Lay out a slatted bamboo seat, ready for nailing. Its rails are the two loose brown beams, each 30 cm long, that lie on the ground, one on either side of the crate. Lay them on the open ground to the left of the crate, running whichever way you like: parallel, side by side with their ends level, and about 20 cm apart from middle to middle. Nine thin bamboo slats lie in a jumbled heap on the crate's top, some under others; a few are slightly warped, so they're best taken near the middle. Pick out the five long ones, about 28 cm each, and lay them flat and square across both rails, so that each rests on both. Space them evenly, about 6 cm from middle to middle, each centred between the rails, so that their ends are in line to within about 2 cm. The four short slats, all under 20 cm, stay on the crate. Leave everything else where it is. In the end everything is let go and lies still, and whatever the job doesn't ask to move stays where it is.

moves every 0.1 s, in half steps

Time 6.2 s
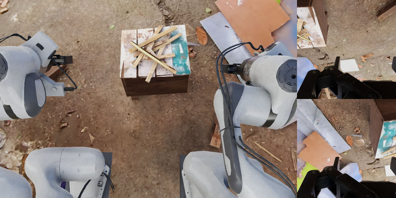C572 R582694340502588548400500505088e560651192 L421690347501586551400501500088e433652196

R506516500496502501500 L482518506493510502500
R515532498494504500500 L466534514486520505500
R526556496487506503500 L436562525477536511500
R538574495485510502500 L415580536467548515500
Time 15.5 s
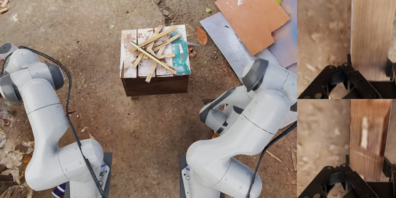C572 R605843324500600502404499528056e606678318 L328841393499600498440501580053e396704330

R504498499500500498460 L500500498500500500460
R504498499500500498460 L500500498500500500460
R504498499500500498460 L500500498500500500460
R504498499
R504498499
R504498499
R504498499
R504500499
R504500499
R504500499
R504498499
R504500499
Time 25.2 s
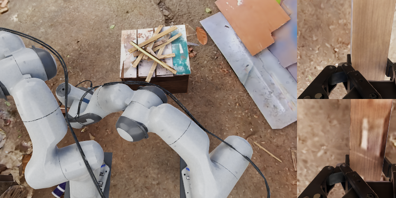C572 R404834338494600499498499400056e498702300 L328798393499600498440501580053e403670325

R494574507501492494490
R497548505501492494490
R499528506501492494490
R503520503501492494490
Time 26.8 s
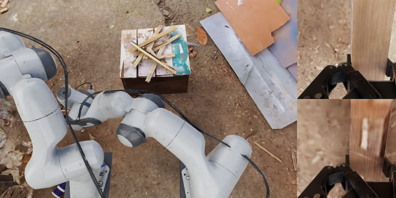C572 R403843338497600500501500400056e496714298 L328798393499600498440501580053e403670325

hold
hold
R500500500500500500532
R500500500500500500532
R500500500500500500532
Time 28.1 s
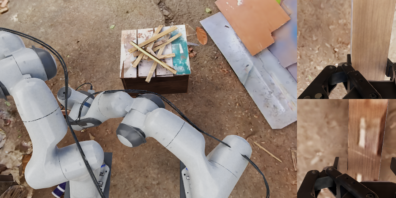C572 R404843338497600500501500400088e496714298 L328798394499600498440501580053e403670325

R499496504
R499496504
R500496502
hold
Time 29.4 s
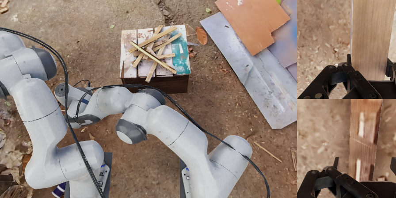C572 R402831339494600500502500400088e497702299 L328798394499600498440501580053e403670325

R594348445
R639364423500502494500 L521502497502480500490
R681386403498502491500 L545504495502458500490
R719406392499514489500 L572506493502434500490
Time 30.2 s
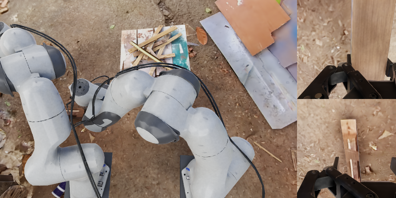C572 R434791329489599506485504401088e519649291 L346800393500600499407500537053e413665326

R727392452504548499500 L598498481503400503490
R686360483511550507500 L594498480503400503490
R658336503514552512500 L591496482505400503490
R644330509516552512500 L591496482505400503490
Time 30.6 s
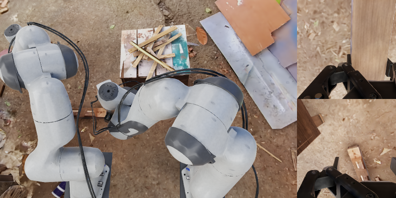C572 R463776326490599511462507408088e538631275 L361802392500600499401500490053e423662326

R640330510515552514500 L593496484505400505490
R642334511516552512500 L592496486505400505490
R644334511514550512500 L590496487505400505490
R645338514514550512500 L587498491505400503490
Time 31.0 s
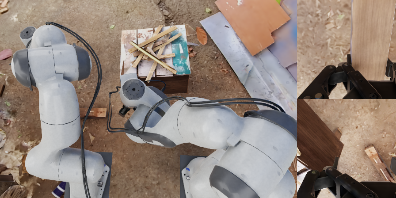C572 R485755328489597520441509420088e561624252 L377804390499600499417499444053e434660326

R645340514515550514500 L585502490505398503490
R649344515515550514500 L578510493507398506490
R653350516515550514500 L576520494507398506490
R657354517517550515500 L566534498506400508490
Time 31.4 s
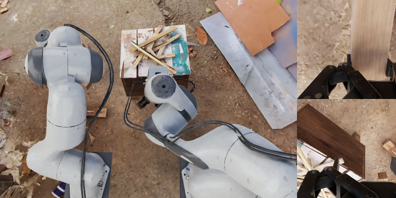C572 R508737330490596527423510437088e580630227 L392807388500600499453499412053e444660325

R658358519517550515500 L558548500506400508490
R664364520517550515500 L543572502506414510490
R669370524517550515500 L532592506506428510490
R675374527517550513500 L516612510504452509490
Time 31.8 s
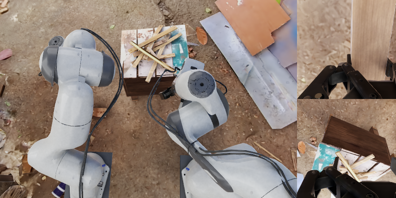C572 R532721333491593535409507459088e587645203 L403816385500600498492498400053e450665327

R680378529518550511500 L504626517504472507490
R678382528516548508500 L489620526506484508490
R677384528515546506500 L480614530507490506490
R664388527513540505500 L476592531507492506490
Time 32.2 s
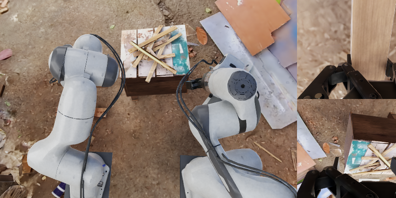C572 R556709336495590543401502484088e582656190 L405832384498600497499497400053e451676332

R654392528510536502500 L474574531507494506490
R634404525508530502500 L476554531507496504490
R620414524506526501500 L480542530507496504490
R600426521502520499500 L481532526507496504490
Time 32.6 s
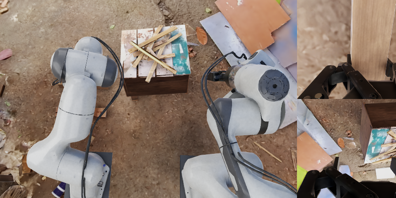C572 R573700338498587549400499499088e575658187 L405839385498600497500497400053e449683335

R584436517500516498500 L482526524507496504490
R564448516499512496500 L481520520507496504490
R548458514497508495500 L481516518507498504490
R538464514497504495500e507472522 L481512518507498504490
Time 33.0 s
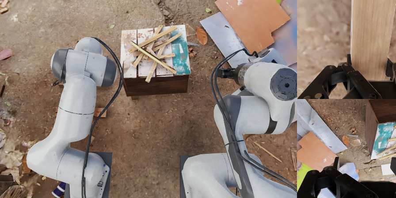C572 R578697339500587550400497504088e573657187 L405841385498600498501498400053e449685336

R534466513497504495500 L481512518505498503490
R532464512497504495500 L481510518505498503490
R530464512497502495500 L482510516505498503490
R524464512 L482510514505500505490
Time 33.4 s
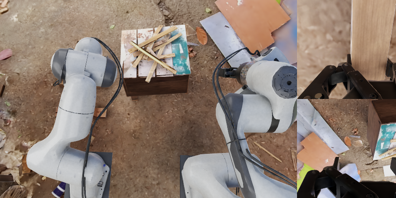C572 R581696339501587549400499505088e573656188 L404842387498600499502499400053e449686336

R517470513 L485508509
R508476510 L491504504
R500486506 L495500503
R496494501 L496496501
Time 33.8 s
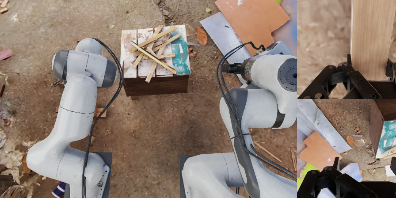C572 R583693340503588548400500505088e574654190 L402843388497600501501501400053e449687336

R496498499 L498496500
R497500497 L500496498
R497502495 L505498497
R499500496 L505498497
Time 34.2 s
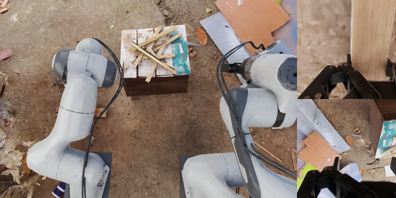C572 R582693341502588548400500505088e574653191 L402842388496600501501501400053e449688336

R499500496 L503500495
R499502496 L501500494
R499502498 L500500494
R499502498 L499498496
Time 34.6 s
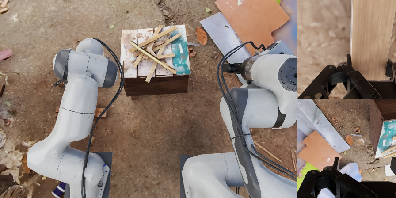C572 R582692340502588548400500505088e574654190 L402843388496600501501501400053e449688336

R499504498 L499498496
R499504498 L499498496
R498504500
hold
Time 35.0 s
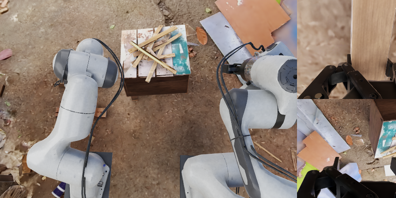C572 R582693340502588548400500505088e574654190 L402843388496600501501501400053e449688336

hold
hold
hold
L502498500500498498525
L502498500500498498525
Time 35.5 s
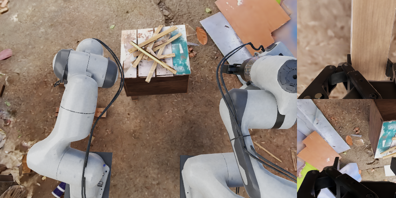C572 R582693340502588548400500505088e574654190 L402843388496600500501501400056e449688336

L502498500500498498525
L502498500500500498518
L505500497499500498510
L503502497
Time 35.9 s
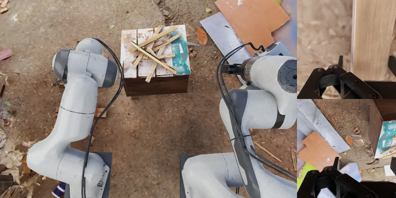C572 R582693340502587548400500505088e574654190 L402842388496600501502501400078e449687336

L503504497
L503504497
L504504499
L504504499
L504504499
L504504499
L502502500
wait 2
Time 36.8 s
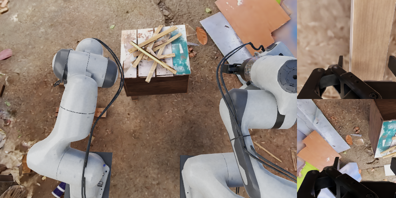C572 R582693340502587549400500505088e574654190 L402842387497600500502500400078e449687336

hold
hold
hold
L501474504
L501448504
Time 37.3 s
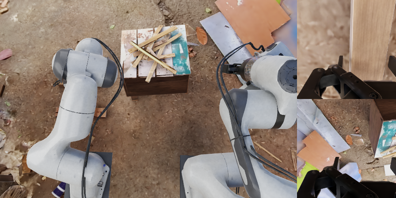C572 R582693340502587549400500505088e574654190 L402842388497600500501500400078e449686336

L501406502
L499370496
L507334489500508502500
L517312484500518502500
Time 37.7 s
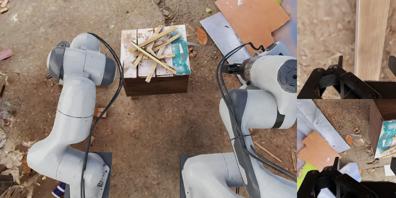C572 R582693340502587549400500505088e574654190 L401826391496600501499501400078e450675332

L535304482500528502460
L548304481500534502460
L560310482500536502460
L568314484500536502470
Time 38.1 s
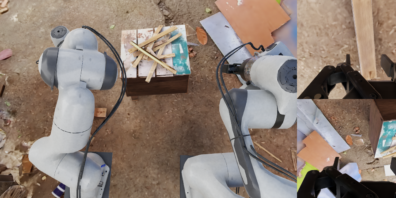C572 R582693340502587549400500505088e574654190 L405798393494600502481501402051e454655319

L573318487500536500480
L574320492500538500490
L576322494500538498500
L577324497500538498500
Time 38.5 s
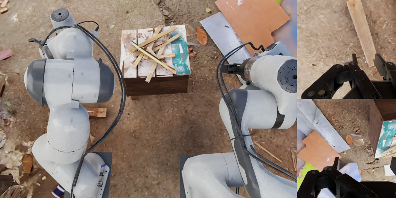C572 R582693340502587549400500505088e574654190 L414772395492600503461499408036e453640303

L590330496501538496500
L602338495501538496500
L624352492501530496500
L641364490501524494500
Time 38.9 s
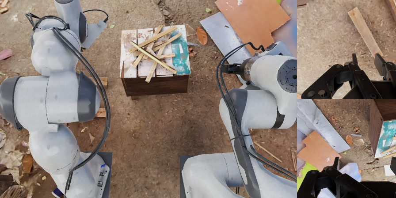C572 R582693340502587549400500505088e574654190 L427749395492600504445499416036e446630288

L658386488501514494500
L669404485501508494500
L679432479
L685454476
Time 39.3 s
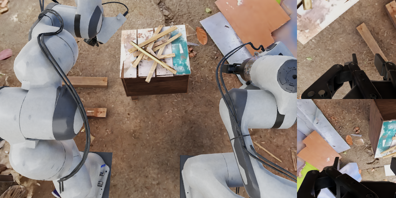C572 R582693340502587549400500505088e574654190 L450736393494600505441500419036e440627280

L688476473
L686490472
L682498472
L679502475
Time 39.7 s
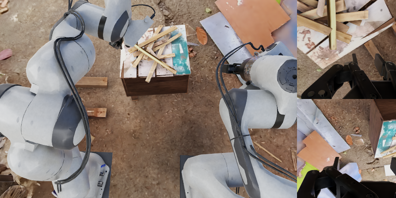C572 R582693340502587549400500505088e574654190 L477734388495600505441501420036e444627279

L668506480
L659508484
L639508489
L624508492
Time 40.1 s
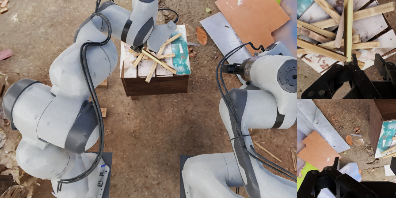C572 R582693340502587549400500505088e574654190 L497735384494600506440501420036e452628279

L600506494
L583506496
L558504498
L541504500
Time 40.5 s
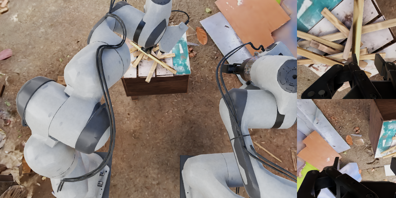C572 R582693340502587549400500505088e574654190 L506736383493600506441501420036e457630280

L531502500
L527502499
L527502499
L527502499
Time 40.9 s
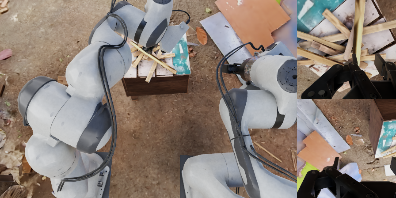C572 R582693340502587549400500505088e574654190 L507736383494600505441501419036e458630280

L523502500
L516502500
L508502502
hold
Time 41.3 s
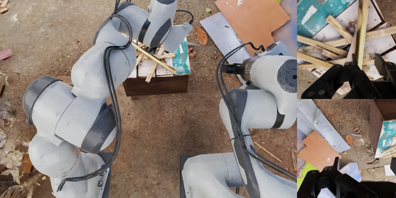C572 R582693340502587549400500505088e574654190 L510736383494600505441500419036e460631281

L496500501
L494498500
L496498499
hold
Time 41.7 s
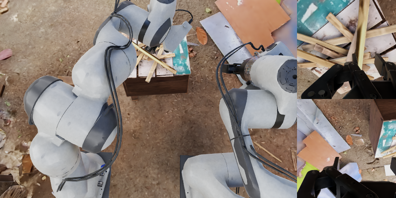C572 R582693340502587549400500505088e574654190 L510736384494600505442500419036e460631281

L501498496
L501498496
L501498496
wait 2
L514524485503502497500
L529552474506504491500
L536584472511504488500
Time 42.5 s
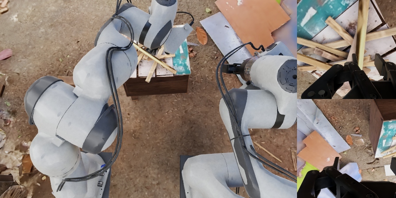C572 R582693340502587549400500505088e574654190 L512739382495600506440502420036e461631281

L535608474514506485500
L520606484511504488500
L509596496508502494500
L500572506507500498500
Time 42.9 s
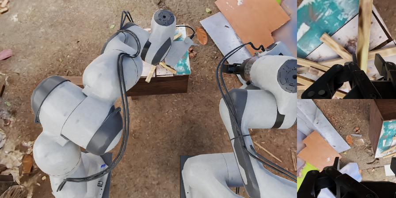C572 R582693340502587549400500505088e574654190 L515752378500600508439506421036e464632281

L500556515507500498500
L500540515505500497500
L499532514
L499524512
